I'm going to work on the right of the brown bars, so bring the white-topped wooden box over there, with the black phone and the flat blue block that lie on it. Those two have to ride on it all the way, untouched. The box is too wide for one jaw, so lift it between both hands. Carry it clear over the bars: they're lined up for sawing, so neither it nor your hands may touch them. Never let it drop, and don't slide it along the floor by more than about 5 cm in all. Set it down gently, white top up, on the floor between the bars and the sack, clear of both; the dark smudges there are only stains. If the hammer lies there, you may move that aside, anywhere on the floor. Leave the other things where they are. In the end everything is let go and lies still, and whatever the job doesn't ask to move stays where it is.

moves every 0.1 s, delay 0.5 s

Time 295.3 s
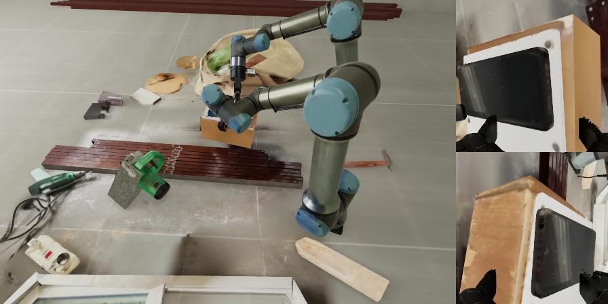C546 R513697522498564424498424436088 L505696496521579558474562425088

R500499500 L501497506
R500499500 L501497507
R499499500 L500498507
R500499500 L500498507
R499499499 L500497506
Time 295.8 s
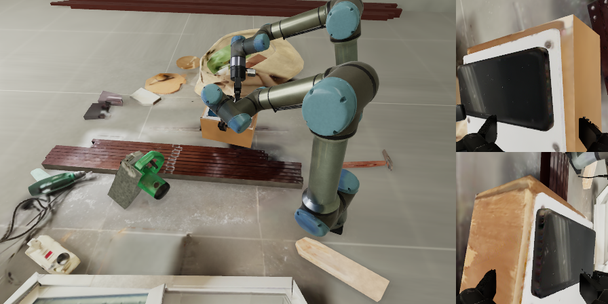C546 R513698523498564424498424436088 L505696496521579558474561425088

R499498498 L501496505
R499498498 L500496504
R499498498 L500496504
R499498498 L500496504
R499498498 L500496504
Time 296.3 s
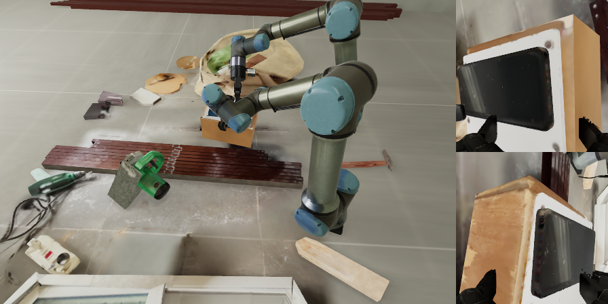C546 R513698524498564424498424436088 L505697497521579558474562425088

R499498498 L500496504
R499498498 L500496504
R499498498 L500496504
R499497498 L500496504
R499497498 L500496504
R499498498 L500496504
R499498498 L500496504
R499498498 L500496504
R500498499 L500497506
R500499501 L500498507
R500501503 L501499510
R500502505 L501500511
R500503506 L501501512
R500503506 L501501513
R500504506 L501502513
R500504507 L501502513
R500504506 L501502513
R500504506 L501502513
